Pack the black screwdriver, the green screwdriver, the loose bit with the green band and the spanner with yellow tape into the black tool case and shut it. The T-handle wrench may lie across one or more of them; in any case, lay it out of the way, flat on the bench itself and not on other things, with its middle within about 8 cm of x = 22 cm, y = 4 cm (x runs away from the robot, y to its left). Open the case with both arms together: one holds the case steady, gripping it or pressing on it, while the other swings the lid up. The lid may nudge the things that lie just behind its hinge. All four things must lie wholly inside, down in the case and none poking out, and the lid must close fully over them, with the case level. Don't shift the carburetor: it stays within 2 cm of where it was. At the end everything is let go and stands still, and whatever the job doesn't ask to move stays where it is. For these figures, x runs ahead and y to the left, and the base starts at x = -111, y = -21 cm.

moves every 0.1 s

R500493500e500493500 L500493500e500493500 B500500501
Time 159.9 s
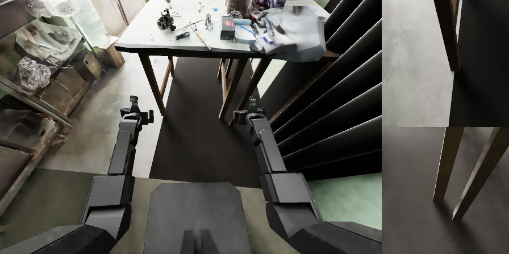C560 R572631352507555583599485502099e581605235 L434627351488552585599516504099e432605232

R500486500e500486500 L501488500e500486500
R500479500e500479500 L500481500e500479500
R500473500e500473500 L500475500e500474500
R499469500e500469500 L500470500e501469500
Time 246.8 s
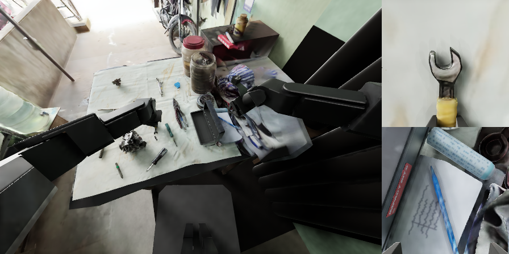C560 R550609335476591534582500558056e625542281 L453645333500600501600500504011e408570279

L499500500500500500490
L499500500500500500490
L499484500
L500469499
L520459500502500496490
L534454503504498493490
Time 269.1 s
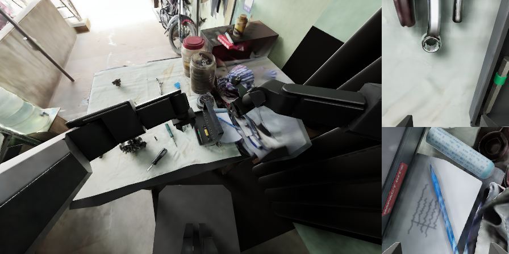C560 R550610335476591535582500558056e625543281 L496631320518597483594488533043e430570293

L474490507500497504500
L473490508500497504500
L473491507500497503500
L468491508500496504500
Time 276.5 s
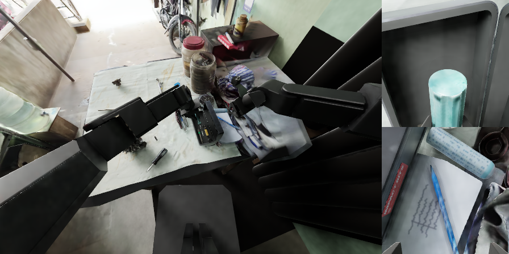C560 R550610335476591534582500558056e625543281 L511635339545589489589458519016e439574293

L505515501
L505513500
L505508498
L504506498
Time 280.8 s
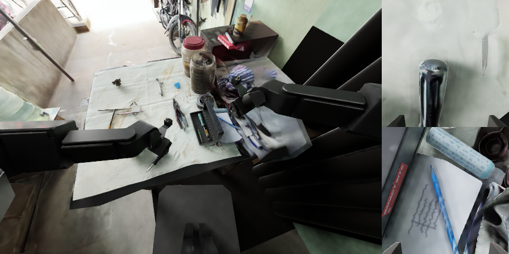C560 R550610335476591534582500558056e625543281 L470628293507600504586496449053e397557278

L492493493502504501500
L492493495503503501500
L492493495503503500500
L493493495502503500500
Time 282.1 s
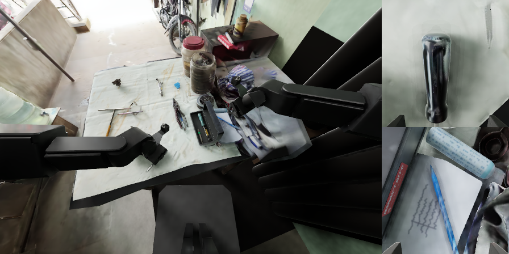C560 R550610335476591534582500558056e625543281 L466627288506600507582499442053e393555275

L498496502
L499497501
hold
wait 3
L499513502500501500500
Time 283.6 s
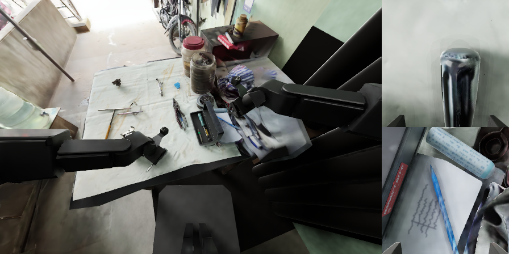C560 R550610335476591534582500558056e625543281 L463638291506599510580501441053e393557274

L504515496
L503514496
L504514496
L505514495
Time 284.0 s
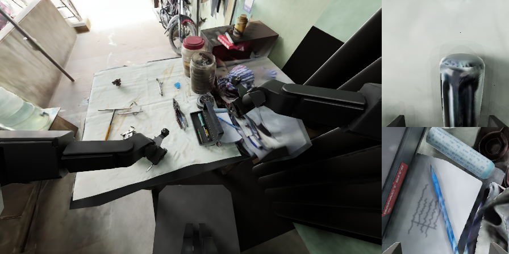C560 R550610335476591534582500558056e625543281 L463641292506599510580501441053e394559273

L504512496
L504509496
L504507496
L505506495
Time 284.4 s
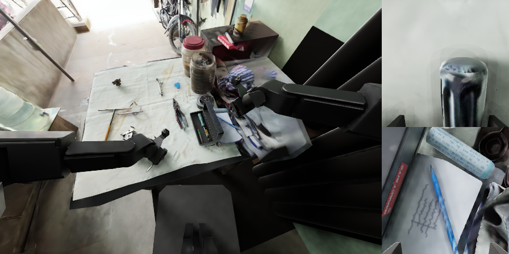C560 R550610335476591534582500558056e625543281 L463643292506599510580502441053e395560274

L504506496
L504506495
L503504497
L502501498
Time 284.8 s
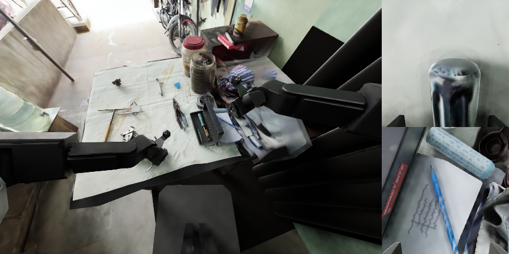C560 R550610335476591534582500558056e625543281 L464644291506599509580501440053e396561274

L501500500
hold
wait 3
L500499500500500500460
L500499500500500500460
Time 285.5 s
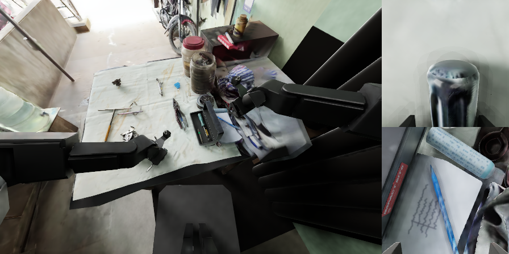C560 R550610335476591534582500558056e625543281 L464644291506599509580501440032e396561274

L500499500500500500460
L500499500500500500477
L500499500499500500477
L500499500500500500477
L500484501
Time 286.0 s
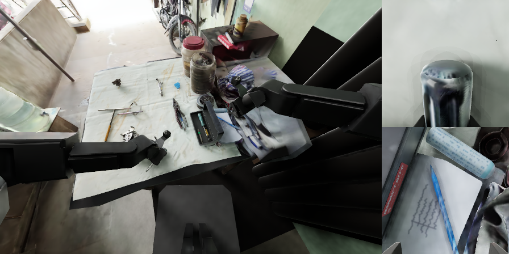C560 R550610335476591534582500558056e625543281 L464644291505599508580501440024e396561274

L500470501
L510460510500496498490
L520455522502492497490
L526469531503489496490
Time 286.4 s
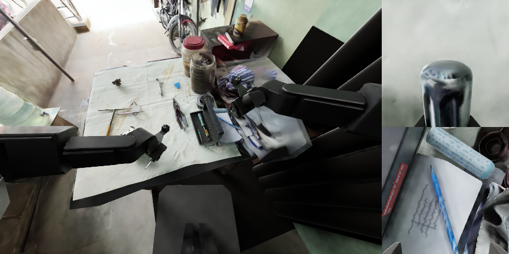C560 R550610335476591534582500558056e625543281 L464636292502600505585501447024e396558276

L535480533502489495490
L531490530501490496490
L524493534502488498490e523512512
L521493536502486499490
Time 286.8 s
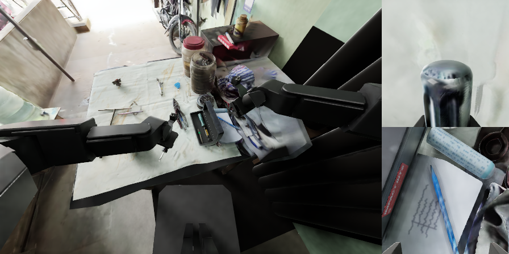C560 R550610335476591534582500558056e625543281 L477632304506600507593497462024e406563282

L525495533502487498490
L525498528500487498490
L524497530500486498490
L523496530501487498490
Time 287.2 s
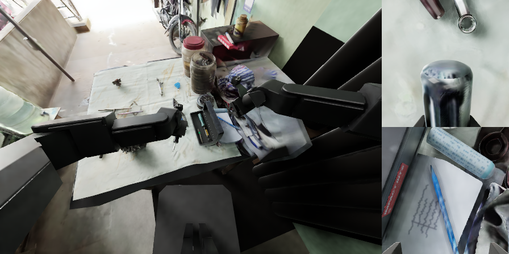C560 R550610335476591534582500558056e625543281 L486632313507599509597495477024e416568287

L524496530501487498490
L523495532501486498490
L523495532500486498490
L523495532501486498490
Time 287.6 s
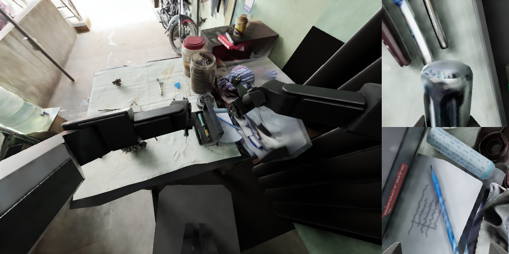C560 R550610335476591534582500558056e625543281 L497633324508599509600492497024e430571291

L523494535502486498490
L523492533501487498490
L522496533501486498490
L519498533502485498490e532505502
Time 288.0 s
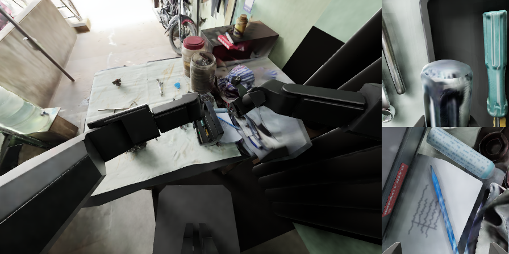C560 R550610335476591534582500558056e625543281 L506633333509599512599490512024e441573293

L513499524501488498490
L505508512500494499490
L498516503
L497517501
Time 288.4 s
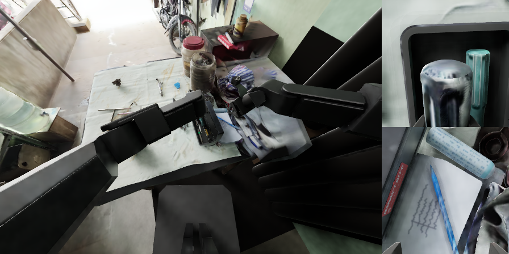C560 R550610335476591534582500558056e625543281 L509637340508599514597489522024e449576293

L500511502
L502504503
L501503502
L499504501
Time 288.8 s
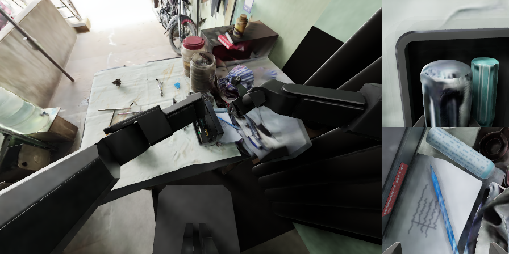C560 R550610335476591534582500558056e625543281 L509640340508599514597489522024e450578292

L499505500
L499505500
L500504501
hold
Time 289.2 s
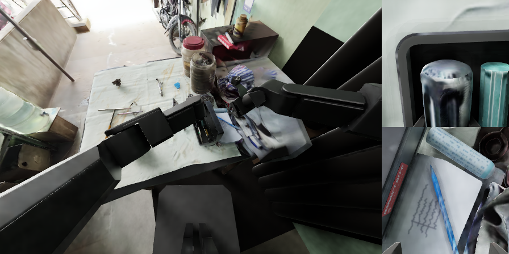C560 R550610335476591534582500558056e625543281 L509643340508599514597489522024e450579291

hold
L501497502
L501497502
L500497501
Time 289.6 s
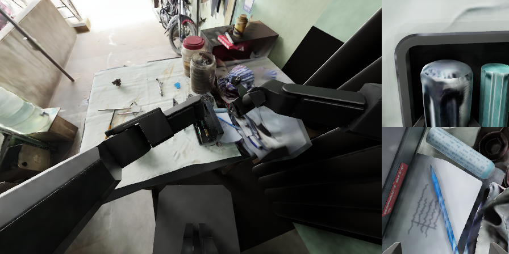C560 R550610335476591534582500558056e625543281 L509643340508599513597489523024e451579290

L500497501
L500497501
L500497501
L500498501
L500498501
L500498501
L500498501
L500498501
L500498501
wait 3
L500499500500500500514
L500499500500500500507
L500499500500500500506
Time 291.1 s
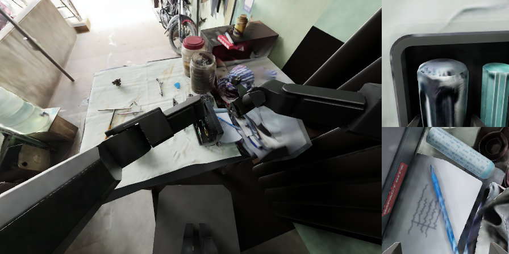C560 R550610335476591534582500558056e625543281 L509643340509599513597488522031e451579290

hold
hold
hold
R493500499495500498516 L497484499
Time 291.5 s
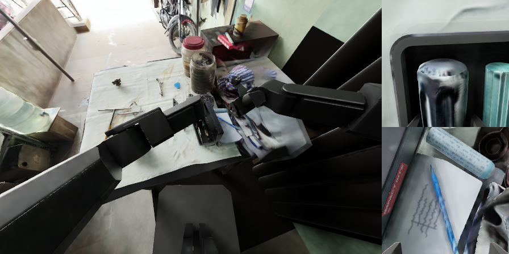C560 R550610334477591533582500558059e624543282 L509643340509599512597489523031e450579291

R486500498491501496516 L495470498
R474498501490501496510 L490460499504505500529
R471496503490501495500 L479461498507507501529
R476498504491501495500 L473471495506506502518
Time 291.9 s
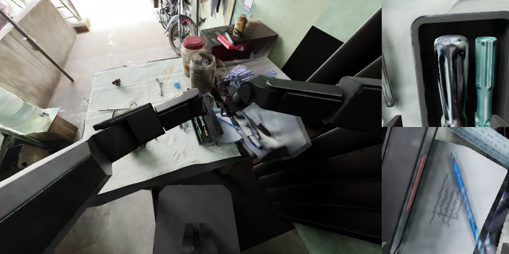C560 R542611332484597518583503556072e616544289 L506631337510599514597488519058e443574293

R478499504491501496500 L474478489506509502500
R480499503490502495500 L472479487508512503500
R479498504491501495500 L468482485508512503500
R481497504493501497500 L467483484509512503500e457493486
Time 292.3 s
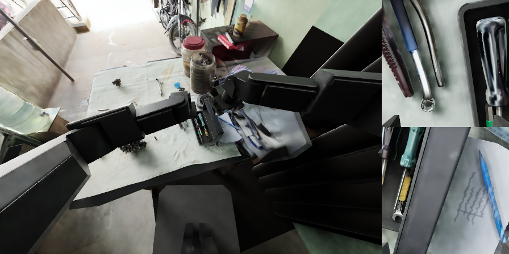C560 R534612331490599504584506554072e606544296 L495624333508597522599491505059e428571291

R487498504494502497500 L469482483509513502500e457493483
R491498504495501497500 L471487476505512501500
R494497505498501498500e488485511 L468490475505512502500
R496496505e492483509 L468488477507512501500
